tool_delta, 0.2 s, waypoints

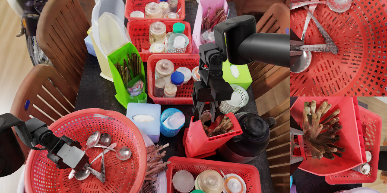R 197 674 291, 4 83 -55, -100 1 -5, 38. L -202 741 154, 35 92 -19, -52 2 -86, 11. Camera 880, 0 88 48, 100 0 0

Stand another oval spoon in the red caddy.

R491501515500500500489 L500500500500500500489
